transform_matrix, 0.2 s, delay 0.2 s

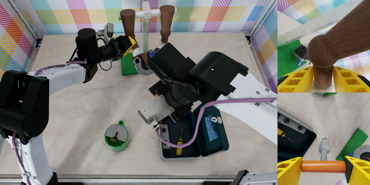R 237 -68 214, 26 19 -95, 72 61 32, 64. L 511 40 180, 52 -84 -16, -26 -33 91, 30. Camera 1 -3 701, 49 2 -87, 0 -100 -2
right matrix: -0.643 0.722 0.255 0.237 0.765 0.614 0.194 -0.068 -0.017 0.320 -0.947 0.214; gripper: 0.064
left matrix: 0.815 -0.258 0.519 0.511 0.431 -0.330 -0.840 0.040 0.388 0.908 -0.157 0.180; gripper: 0.030

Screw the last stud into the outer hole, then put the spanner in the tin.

right matrix: -0.723 0.431 0.540 0.283 0.645 0.701 0.304 -0.046 -0.247 0.568 -0.785 0.246; gripper: 0.054
left matrix: 0.815 -0.259 0.519 0.512 0.430 -0.330 -0.840 0.040 0.389 0.908 -0.157 0.180; gripper: 0.000
